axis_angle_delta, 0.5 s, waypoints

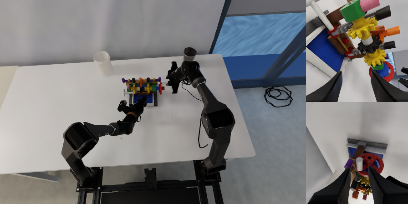R 437 -135 200, 35 34 -87, -93 5 -35, 30. L 366 14 120, 84 -38 -39, 20 -45 87, 50. Camera -124 -39 979, 49 0 -87, -5 -100 -3

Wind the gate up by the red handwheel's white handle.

right position: 0.2 0.1 -0.7; rotation: -0.91 0.36 -0.18 0.7; gripper: 3.0
left position: 0.0 0.0 0.0; gripper: 5.0
